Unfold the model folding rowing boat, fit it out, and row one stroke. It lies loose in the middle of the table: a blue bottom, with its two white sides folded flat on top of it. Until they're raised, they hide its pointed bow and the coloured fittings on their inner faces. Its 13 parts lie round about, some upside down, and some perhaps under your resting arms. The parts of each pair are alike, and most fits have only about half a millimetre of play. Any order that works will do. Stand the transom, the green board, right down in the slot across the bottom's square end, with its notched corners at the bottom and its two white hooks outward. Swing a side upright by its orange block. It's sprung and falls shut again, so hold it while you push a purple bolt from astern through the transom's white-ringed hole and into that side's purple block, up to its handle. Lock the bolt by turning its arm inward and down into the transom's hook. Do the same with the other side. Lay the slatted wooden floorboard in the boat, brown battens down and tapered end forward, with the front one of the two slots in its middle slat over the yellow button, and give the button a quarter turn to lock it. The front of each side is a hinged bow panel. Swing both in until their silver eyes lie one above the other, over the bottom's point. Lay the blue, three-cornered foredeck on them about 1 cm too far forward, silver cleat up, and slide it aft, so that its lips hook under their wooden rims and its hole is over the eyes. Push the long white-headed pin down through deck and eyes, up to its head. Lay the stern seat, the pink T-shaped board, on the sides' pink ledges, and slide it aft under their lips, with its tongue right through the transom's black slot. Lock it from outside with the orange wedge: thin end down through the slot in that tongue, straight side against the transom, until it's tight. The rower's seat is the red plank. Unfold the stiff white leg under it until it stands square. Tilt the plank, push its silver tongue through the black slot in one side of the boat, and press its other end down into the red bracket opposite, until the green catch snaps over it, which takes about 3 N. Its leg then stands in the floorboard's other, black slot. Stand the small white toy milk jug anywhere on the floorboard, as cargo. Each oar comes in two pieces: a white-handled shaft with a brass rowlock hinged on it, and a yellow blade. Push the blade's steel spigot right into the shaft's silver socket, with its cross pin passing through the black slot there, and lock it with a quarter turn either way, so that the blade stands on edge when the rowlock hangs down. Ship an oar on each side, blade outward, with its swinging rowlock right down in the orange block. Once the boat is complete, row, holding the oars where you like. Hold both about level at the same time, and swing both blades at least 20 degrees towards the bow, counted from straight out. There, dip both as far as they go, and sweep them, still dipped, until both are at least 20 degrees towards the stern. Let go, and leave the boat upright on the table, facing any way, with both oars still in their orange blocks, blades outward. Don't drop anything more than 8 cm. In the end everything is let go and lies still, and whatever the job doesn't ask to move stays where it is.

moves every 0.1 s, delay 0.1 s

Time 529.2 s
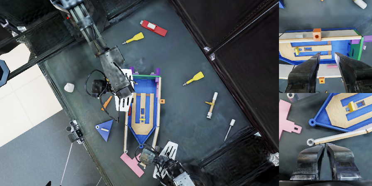C585 R515698207474593525458513410002 L489683263501600498506502600024

R480498509 L497507502
R483498508 L498507501
R486497507 L498506500
R487497507 L498505500
R487497508 L499504500
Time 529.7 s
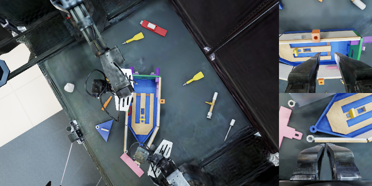C585 R511698208474593525458513410002 L488683263501600499506501600024

R486497508 L499503500
R486498508 L499502500
R488498507
R490498505
R492497505
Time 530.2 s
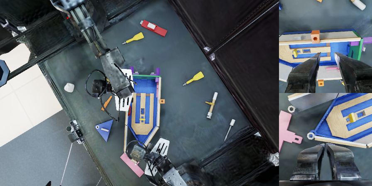C585 R508698210474593526458513410002 L488684263500600499506501600024

R493498504
R494498504
R494498504
R495498503
R497499502
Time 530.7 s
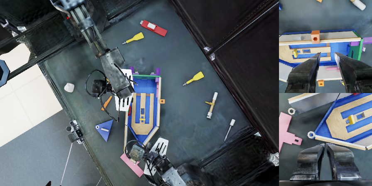C585 R507698210474593526458514410002 L488684263500600499507501600024

R497498502
R498498502
hold
hold
hold
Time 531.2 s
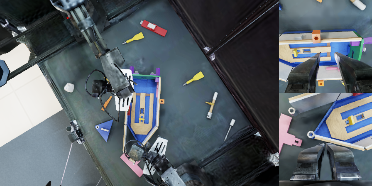C585 R506697211473593527458514410002 L488684263500600499507501600024

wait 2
R499499501
R502492499
R504484496
R493479495
R482481493
R469488493499499500500
R462496495
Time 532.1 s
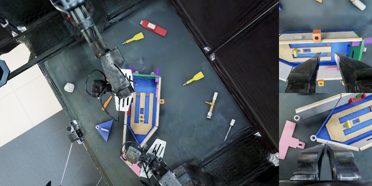C585 R501690210473592527457514411002 L488684263500600499507501600024

R460501496
R472501497
R472502497
R468502498
R461503497
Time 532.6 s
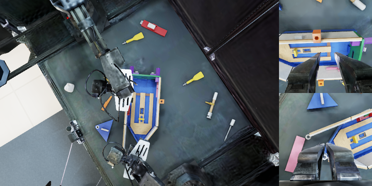C585 R486690210473593527457513411002 L488684263500600499507501600024

R466510497500498500500
R475519498
R496519499
R512516498
R526512497
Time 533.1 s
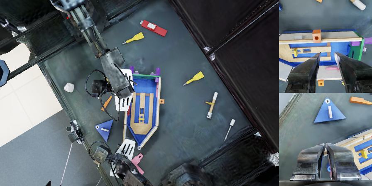C585 R477696209472592526458513410002 L488684263500600499507501600024

R534508498
R538504501
R539503503
R533503504
R529504503
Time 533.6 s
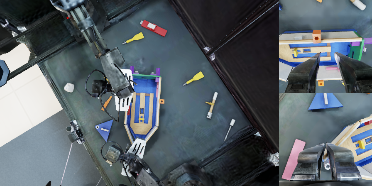C585 R489696211472592527459513410002 L488684263500600499507501600024

R520503502
R515503500
R510497498
R508492497
R506491496
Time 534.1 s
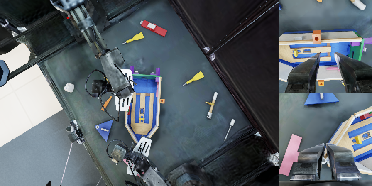C585 R491695211472592526458513410002 L488684263500600499507501600024

R502490498
R501491497
R499490497
R499490496
R499490496
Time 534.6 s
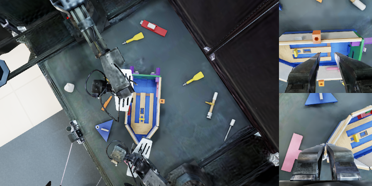C585 R491692210473593526458513410002 L488684263500600499507501600024

R499491496
R500494497
R501497497
R501498498
R501498498
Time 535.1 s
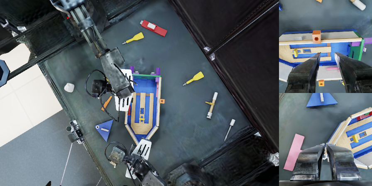C585 R491690210473593526458513410002 L488684263500600499507501600024

R501497498
R502498498
R501499498
hold
R501501499
hold
